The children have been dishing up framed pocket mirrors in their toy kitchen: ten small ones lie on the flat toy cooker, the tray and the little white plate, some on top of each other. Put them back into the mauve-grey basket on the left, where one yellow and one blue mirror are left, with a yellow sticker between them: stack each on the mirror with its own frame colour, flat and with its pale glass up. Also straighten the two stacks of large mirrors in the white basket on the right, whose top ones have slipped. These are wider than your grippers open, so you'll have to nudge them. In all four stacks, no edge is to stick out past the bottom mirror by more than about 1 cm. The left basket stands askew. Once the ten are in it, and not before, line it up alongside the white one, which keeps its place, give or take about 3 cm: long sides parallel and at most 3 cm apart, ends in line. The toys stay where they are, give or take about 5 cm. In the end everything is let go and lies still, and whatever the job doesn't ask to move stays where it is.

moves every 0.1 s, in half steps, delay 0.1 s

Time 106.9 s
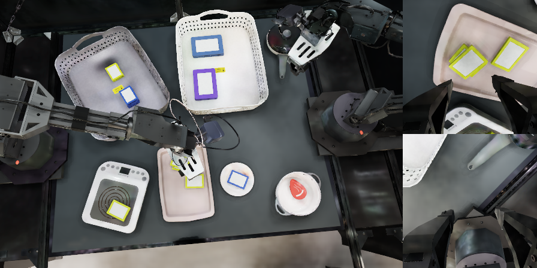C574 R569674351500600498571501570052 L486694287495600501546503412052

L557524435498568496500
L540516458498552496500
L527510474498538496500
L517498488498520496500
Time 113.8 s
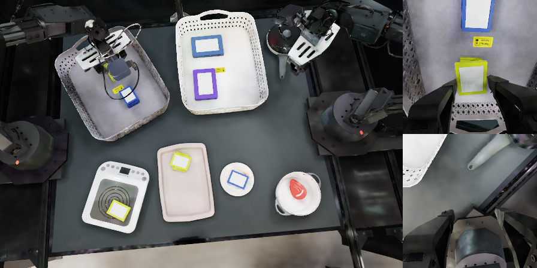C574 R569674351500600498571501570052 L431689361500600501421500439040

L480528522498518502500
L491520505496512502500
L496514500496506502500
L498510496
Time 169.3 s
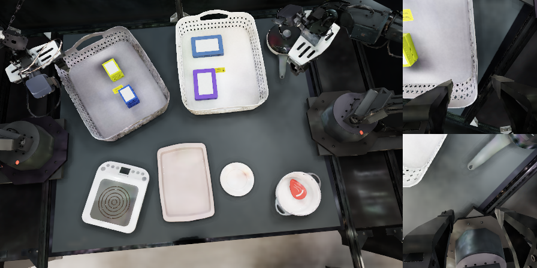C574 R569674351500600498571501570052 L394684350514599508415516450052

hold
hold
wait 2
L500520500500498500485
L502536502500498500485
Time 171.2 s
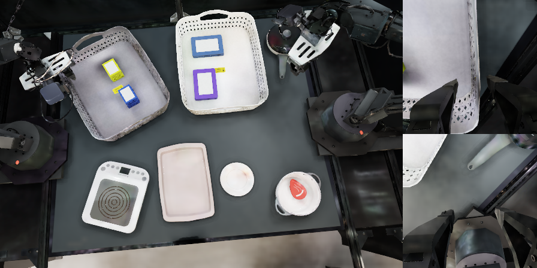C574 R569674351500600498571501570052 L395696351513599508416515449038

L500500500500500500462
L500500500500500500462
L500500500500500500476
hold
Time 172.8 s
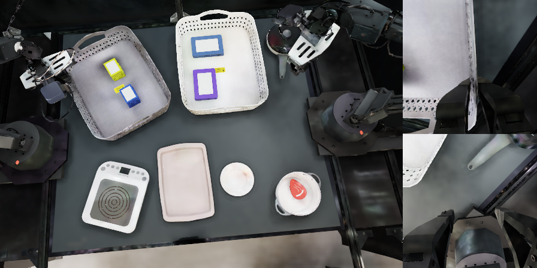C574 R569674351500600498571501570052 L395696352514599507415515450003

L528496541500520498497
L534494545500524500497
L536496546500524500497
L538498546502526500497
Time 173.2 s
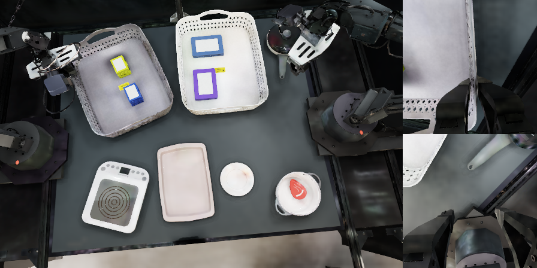C574 R569674351500600498571501570052 L400696358515599505410515460003

L540498548502524500497
L540496548502526500497
L540498548500526500497
L538498544500524498497
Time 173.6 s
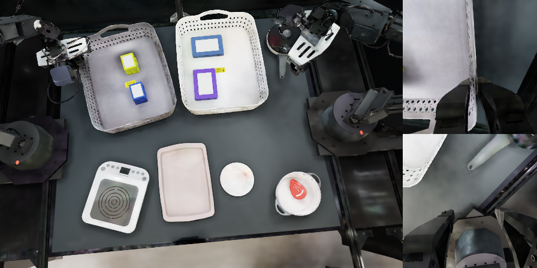C574 R569674351500600498571501570052 L406696366515599503405515473003

L536498540500522498497
L533496533502518500497
L527496529502516500497
L522498520502512500497
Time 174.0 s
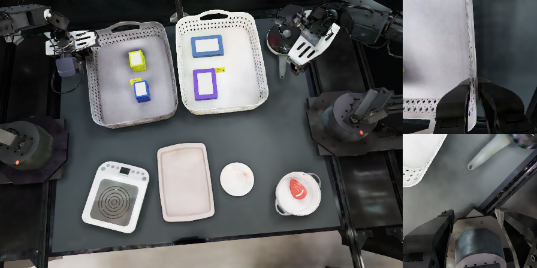C574 R569674351500600498571501570052 L411696372516599501403516483003

L516496518502510500497
L511496511502506500497
L507498507
L506498505
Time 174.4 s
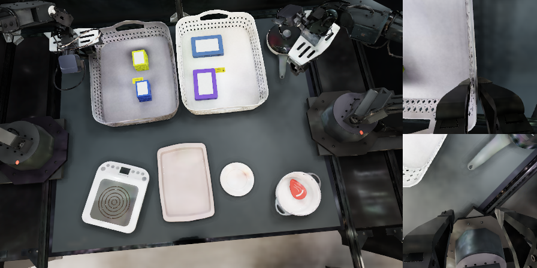C574 R569674351500600498571501570052 L413696373516599501402516487003

L506498505
L506498505
L506498505
L504498504
L502498504
hold
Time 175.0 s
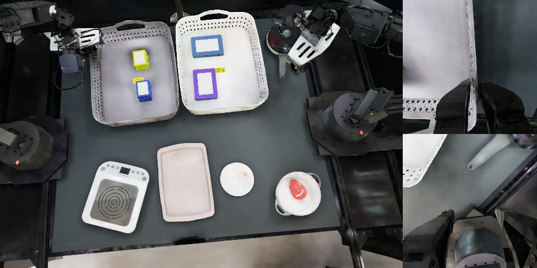C574 R569674351500600498571501570052 L413696374516599501402516488003

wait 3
L500498502500502500540
L500498502500502500540
L500498502500498500540
L500500500498498500520
L500500500500498500507
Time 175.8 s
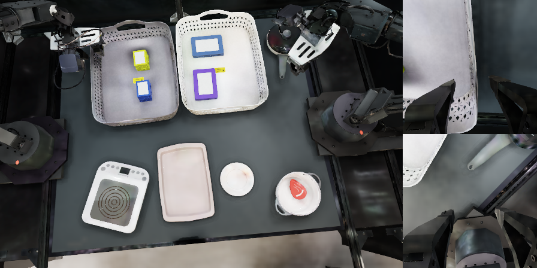C574 R569674351500600498571501570052 L414696374516599501402516490048

hold
hold
hold
L500490500
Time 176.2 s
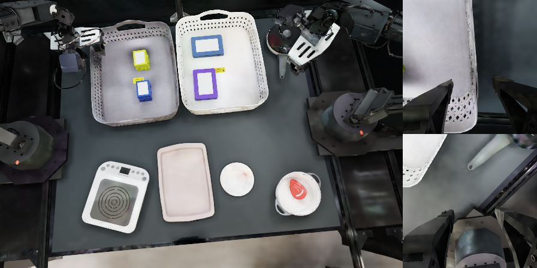C574 R569674351500600498571501570052 L414696374516599501402516489051

L500482502
L498462498
L494446495502500502500
L497430470501500508500
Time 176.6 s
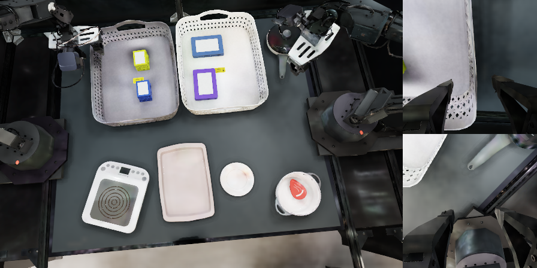C574 R569674351500600498571501570052 L413693374515599500402515488051

L504424442501502510500
L512426413501504512500
L517434391499502514500
L514452395499502514500
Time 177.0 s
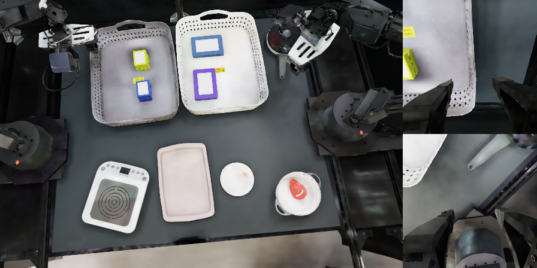C574 R569674351500600498571501570052 L414681363509600500401509488051

L511464407499504512500
L504480436497502510500
L500488456497502510500
L498496478497502506500
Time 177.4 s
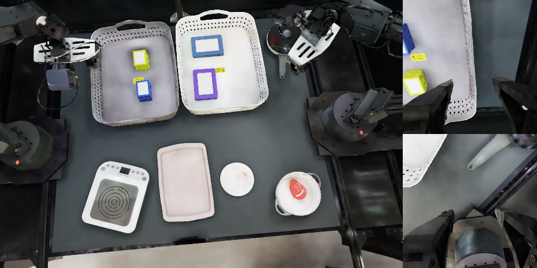C574 R569674351500600498571501570052 L417674349502600500401502488051

L497500490
L496502496
L496504498
L496504498
L496504496
hold
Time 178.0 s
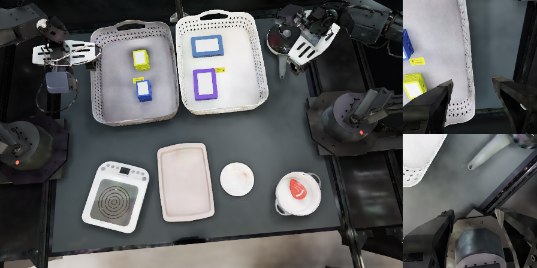C574 R569674351500600498571501570052 L417673347501600499401501489051

hold
hold
hold
hold
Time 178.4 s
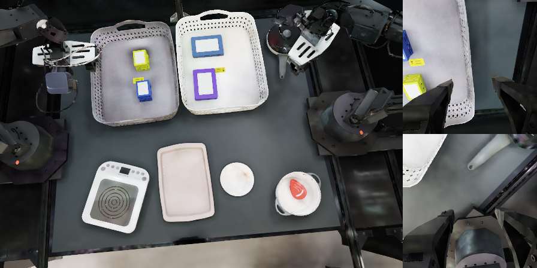C574 R569674351500600498571501570052 L417674347501600499401500489051

hold
hold
hold
hold
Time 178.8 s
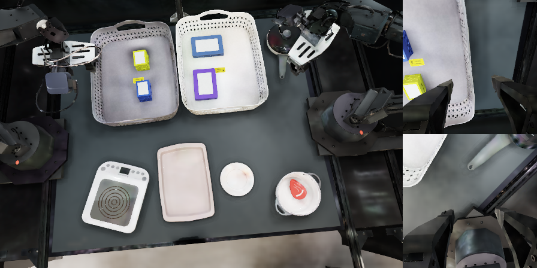C574 R569674351500600498571501570052 L417674347501600499401500489051

hold
hold
hold
hold
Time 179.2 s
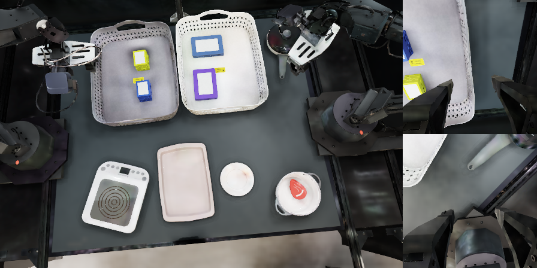C574 R569674351500600498571501570052 L417674347501600499401500489051

done
